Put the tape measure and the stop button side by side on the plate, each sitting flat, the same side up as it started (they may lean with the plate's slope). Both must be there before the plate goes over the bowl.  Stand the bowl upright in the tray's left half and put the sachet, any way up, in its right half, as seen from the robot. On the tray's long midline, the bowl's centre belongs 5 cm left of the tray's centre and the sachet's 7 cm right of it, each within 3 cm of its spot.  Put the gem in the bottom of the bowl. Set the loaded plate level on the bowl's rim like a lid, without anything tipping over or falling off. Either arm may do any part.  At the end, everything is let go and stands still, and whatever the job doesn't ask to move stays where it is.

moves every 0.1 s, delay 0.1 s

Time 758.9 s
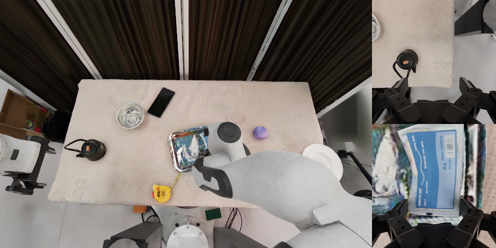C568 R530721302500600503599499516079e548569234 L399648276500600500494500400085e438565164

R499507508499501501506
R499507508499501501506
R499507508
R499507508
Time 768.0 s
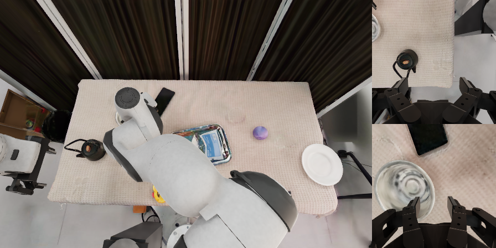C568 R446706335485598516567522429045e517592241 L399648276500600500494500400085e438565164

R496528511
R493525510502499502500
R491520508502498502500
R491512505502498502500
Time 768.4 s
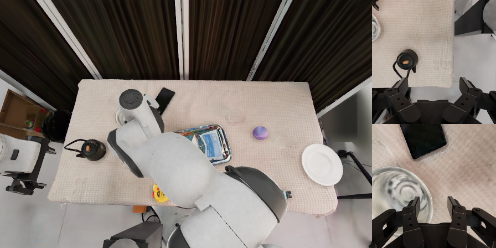C568 R447714336486598515566520428045e516596244 L399648276500600500494500400085e438565164

R493505503502497502500
R494501502502498502460
R495499502502498502460
R496498502502498502460
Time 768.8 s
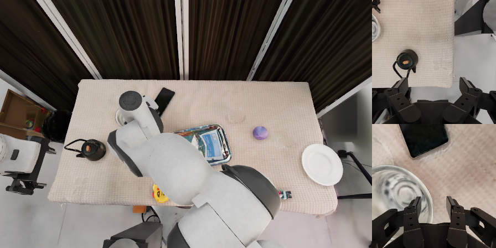C568 R446715336486598515566520428032e515598244 L399648276500600500494500400085e438565164

R496499502502498502468
R496499502502498502478
R497500502502498502487
R499502500501498501491
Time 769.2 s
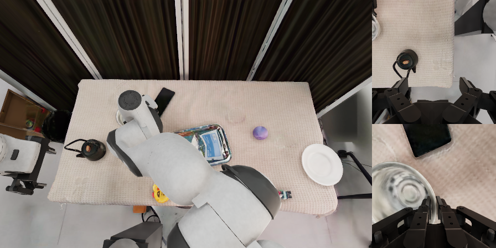C568 R445714337485598516566521428008e515598245 L399648276500600500494500400085e438565164

R500504498501498501492
R500504498501498501492
R500504498
R500504498
R500504498
R500504498
R500503498
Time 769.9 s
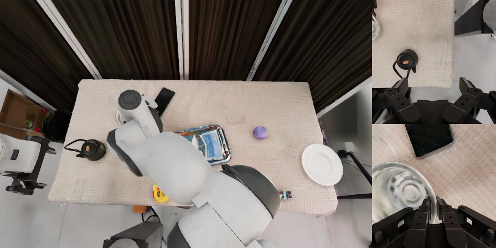C568 R445714337485598516567522429008e515598245 L399648276500600500494500400085e438565164

R501503498
R501502498
R501501498
R501501498
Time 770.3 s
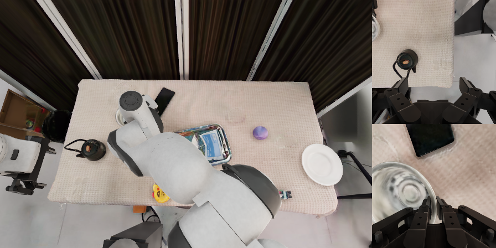C568 R445715337484597516567523430008e515598245 L399648276500600500494500400085e438565164

R501501498
R501501498
R501501498
R501501498
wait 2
R501489498499500499493
R501478498
R514465490
R527452483
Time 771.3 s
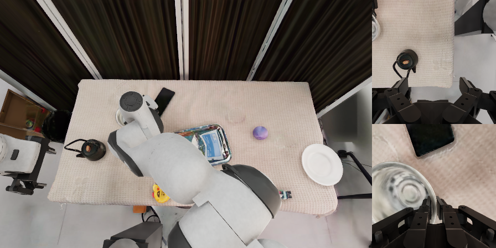C568 R445714337484597517567523430008e517596244 L399648276500600500494500400085e438565164

R550450470
R569453459
R583463451
R589472446
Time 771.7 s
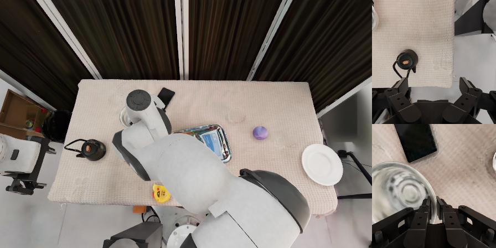C568 R458705330485598515568522430007e524584239 L399648276500600500494500400085e438565164

R590480442
R589483441
R586486441
R584487443
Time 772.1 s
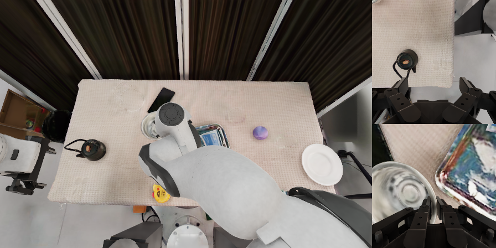C568 R484704316486598515568520430007e536571230 L399648276500600500494500400085e438565164

R580491446
R576493449
R558495460
R542495470
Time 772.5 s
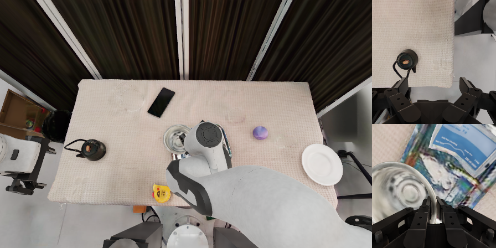C568 R507706302486598514568520429007e546564223 L399648276500600500494500400085e438565164

R522493483502500502493
R508491492502500502493
R501489498
R499489501
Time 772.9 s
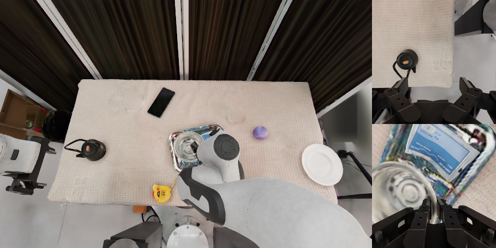C568 R513707297486598514568520430007e549562220 L399648276500600500494500400085e438565164

R499489502
R500490502
R500490502
R500491502
R500491502
R500491502
R501491502
R501491502
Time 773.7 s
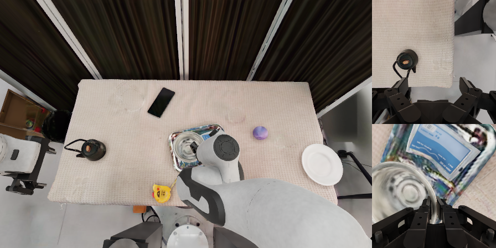C568 R512706297485598515568521430007e549562220 L399648276500600500494500400085e438565164

R501491502
R500492501
R500493501
R500494500
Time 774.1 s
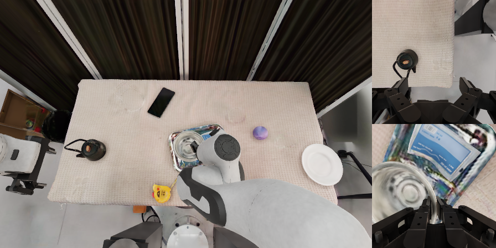C568 R512706297485598515568521430007e549562219 L399648276500600500494500400085e438565164

R500494500
R500494500
R500494500
R500494501
R500494501
R500494501
R501495500
R501496500
R501496500
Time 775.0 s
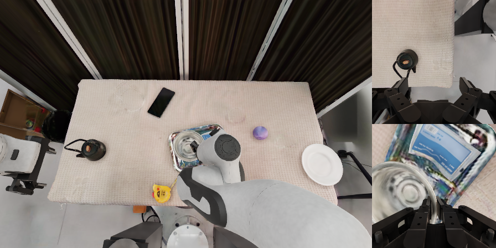C568 R512705297485598516568522430007e549561219 L399648276500600500494500400085e438565164

R500497500
R500496500
R501504504502502501493
R502511507503503501493
R502518507503503500493
R502525506
R501527505
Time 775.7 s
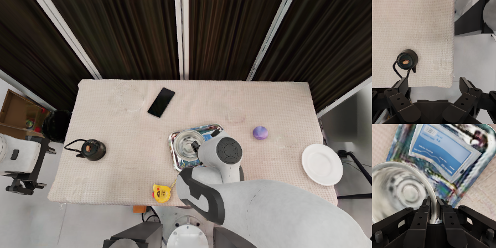C568 R513707298484597519566524429007e548562221 L399648276500600500494500400085e438565164

R499526505
R498518507
R497511508
R496506510
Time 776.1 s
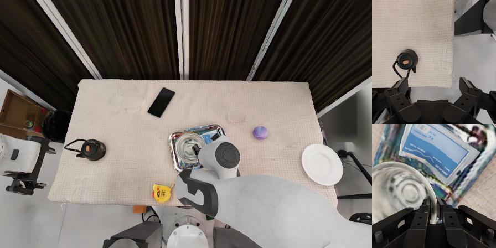C568 R514713297486597518566523429007e547565226 L399648276500600500494500400085e438565164

R495503510
R495503510500500501533
R495503509500500501533
R496503509500500501531
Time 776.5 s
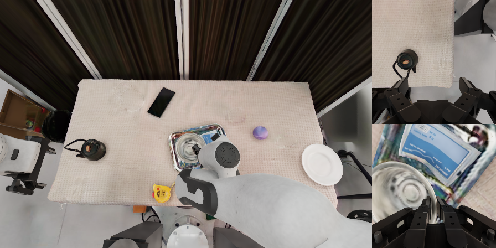C568 R514713297485597519566524429018e547565226 L399648276500600500494500400085e438565164

R496504508500500501522
R496504508500501500513
R496504508
R496504508
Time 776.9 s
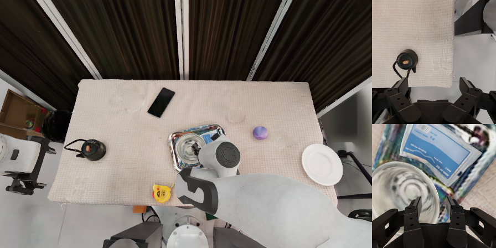C568 R514713297485597519566524429040e547565226 L399648276500600500494500400085e438565164

R496504508
R496504508
R496504507
R497504504
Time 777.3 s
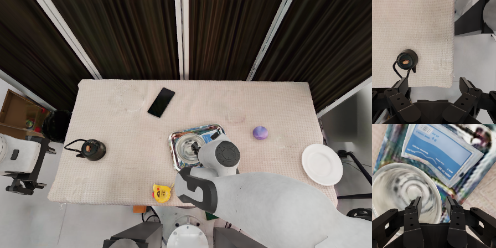C568 R513713299485597519566524429040e547565227 L399648276500600500494500400085e438565164

R498503502
R499502500
R499500496498499500500
R498499492497498500500
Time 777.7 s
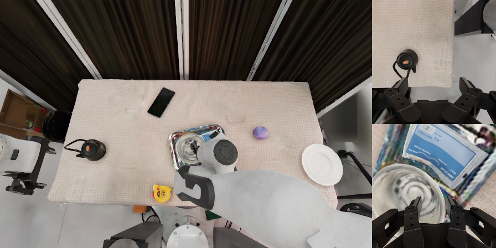C568 R513714299485597519566524429040e546566228 L399648276500600500494500400085e438565164

R498499492497498500500
R498499492497498500500
R499499493497498500500
R500499494497499500500
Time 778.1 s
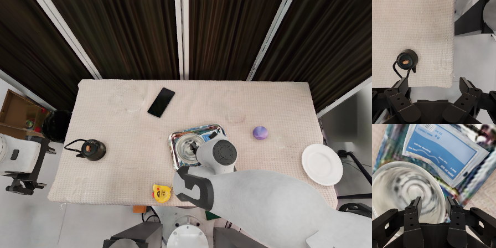C568 R512714299485597518567524429040e545566228 L399648276500600500494500400085e438565164

R501498494
R501498494
R501498494
R500498494
R500498494
R500497496
R500497496
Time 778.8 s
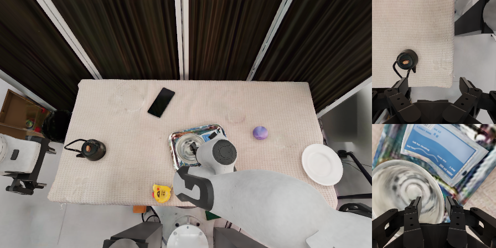C568 R512715298485597517567523430040e545566228 L399648276500600500494500400085e438565164

R500497497
R500497497
R500497497
R500497497
R500497497
R500496497
R500496498
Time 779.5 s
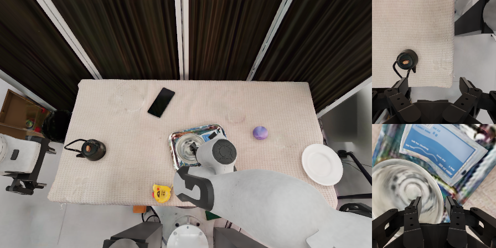C568 R512715298485598516567522429040e546566228 L399648276500600500494500400085e438565164

R501496498
R501496499
R501496499
R501496499
R501496499
R501497499
R501497499
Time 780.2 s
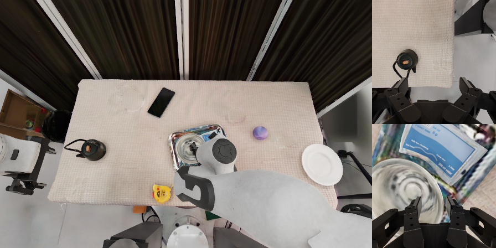C568 R512714298485598516567522429040e546566228 L399648276500600500494500400085e438565164

R501498498
R501499498
R501499498
R501499498
R503489493499499500500
R504479489498498500500
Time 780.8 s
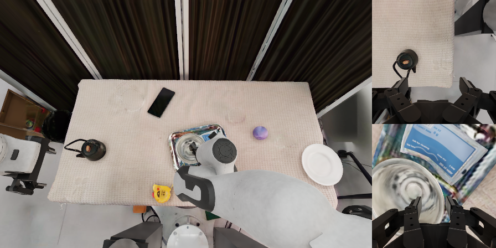C568 R512714298485598515567522429040e547565226 L399648276500600500494500400085e438565164

R507462487
R511448484498500500500
R532448475496506500500
R553452466495512501500
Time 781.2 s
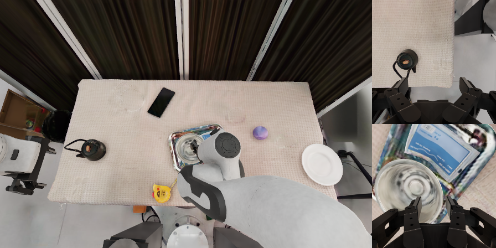C568 R515703297485598512568519429040e552561217 L399648276500600500494500400085e438565164

R572467460494517502524
R582478456493519502524
R586489455493520503521
R585495456493520503512
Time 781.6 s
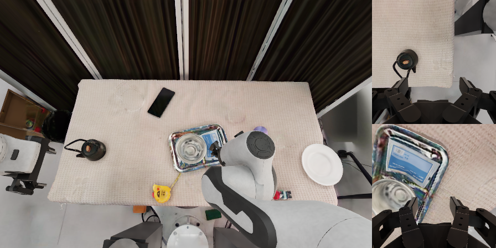C568 R537695287486599507553513416061e563556201 L399648276500600500494500400085e438565164

R582499458493520504500
R580502459494520504500
R579506461494519504500
R578509462495519505500
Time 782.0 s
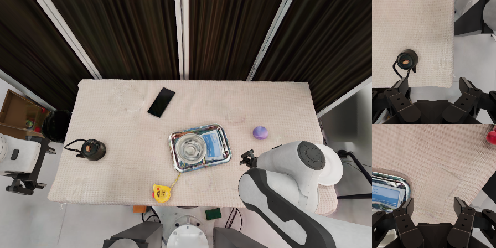C568 R562696276483599502531507405064e570556190 L399648276500600500494500400085e438565164

R578514464495518505500
R577518465496517505500
R572524468496515505500
R569531470495514505500
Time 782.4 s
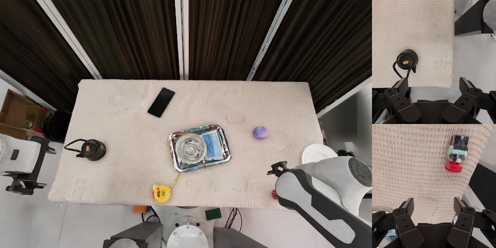C568 R586699266477597502510504401064e573556188 L399648276500600500494500400085e438565164

R552532477496509503500
R539531487496506502500
R523523496498502500500
R514516502
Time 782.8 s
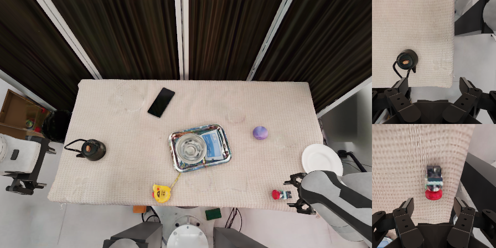C568 R598706259473596500500500400064e575556194 L399648276500600500494500400085e438565164

R509511504
R506507505
R505506505
R504506505
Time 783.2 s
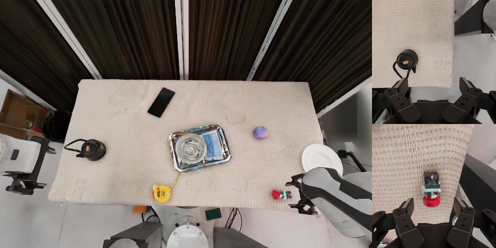C568 R599707258473596499500498400064e576556198 L399648276500600500494500400085e438565164

R504506505
R504506505
R504506505
R504506505
R504505504
R503504503
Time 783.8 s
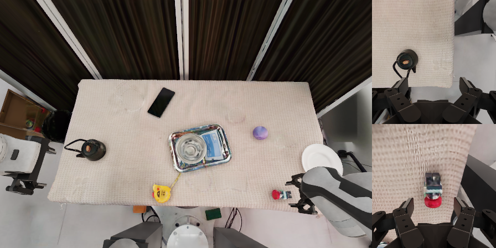C568 R600708259474596500500500400064e576557199 L399648276500600500494500400085e438565164

R501503502
R500501502
hold
hold
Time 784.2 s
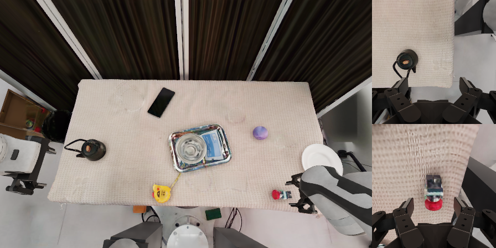C568 R600709259474597500501500400064e576557201 L399648276500600500494500400085e438565164

hold
R505509502501505498500
R509518503501509496500
R506526500500508497500
R502530497498505497500
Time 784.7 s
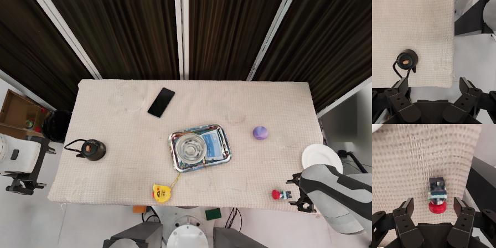C568 R602711261476597504493503400064e575558206 L399648276500600500494500400085e438565164

R499528497497502498500
R498525499498500498500
R496517499498499501500
R493510498498498503500
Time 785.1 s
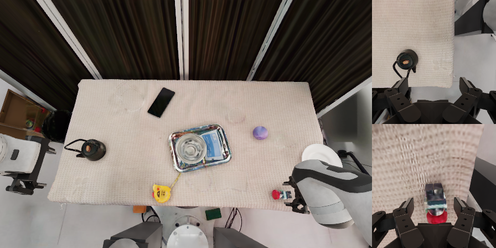C568 R600719260477597503491501400064e574560216 L399648276500600500494500400085e438565164

R495504499499499503460
R495501500500499503460
R495499502500500503460
R495499502500500503460
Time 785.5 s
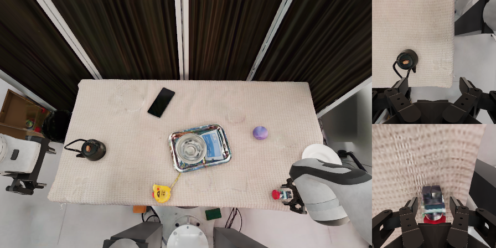C568 R600720259477597502493500400042e573561219 L399648276500600500494500400085e438565164

R495499502500500503460
R494499501500500503464
R494499501500500503464
R494499501500500503464
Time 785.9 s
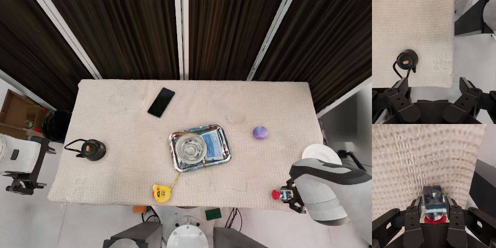C568 R600720259477597502493500400036e573561219 L399648276500600500494500400085e438565164

R495499501500500503490
R495499501500500503490
R495499501
R495499501
R495499501
R496499501
R498499500
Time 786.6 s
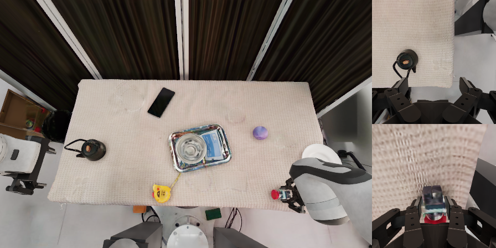C568 R599720260475597502493500400036e573561219 L399648276500600500494500400085e438565164

hold
hold
hold
hold
hold
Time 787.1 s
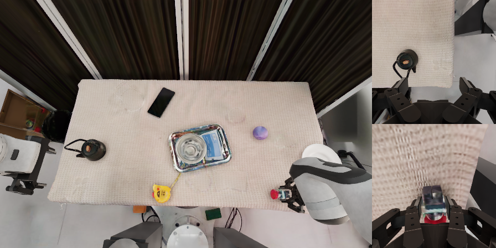C568 R599720260474597502493500400036e573561219 L399648276500600500494500400085e438565164

hold
hold
hold
hold
